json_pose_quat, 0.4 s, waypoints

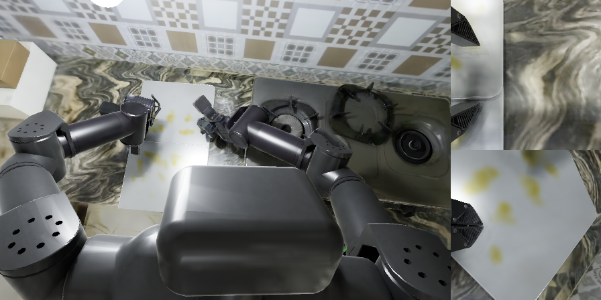R 467 146 23, 38 48 -79, 78 -62 0, 0. L 338 387 22, -32 26 -91, 94 0 -34, 76. Camera 86 10 959, 28 2 -96, 9 -100 0
{"right": {"position": [0.467, 0.146, 0.023], "rotation": [0.141, -0.852, -0.412, -0.291], "gripper": 0.000}, "left": {"position": [0.338, 0.387, 0.022], "rotation": [0.210, -0.707, -0.675, 0.029], "gripper": 0.076}}

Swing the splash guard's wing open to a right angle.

{"right": {"position": [0.460, 0.137, 0.012], "rotation": [0.135, -0.857, -0.412, -0.280]}, "left": {"position": [0.327, 0.388, 0.020], "rotation": [0.212, -0.707, -0.674, 0.030], "gripper": 0.075}}
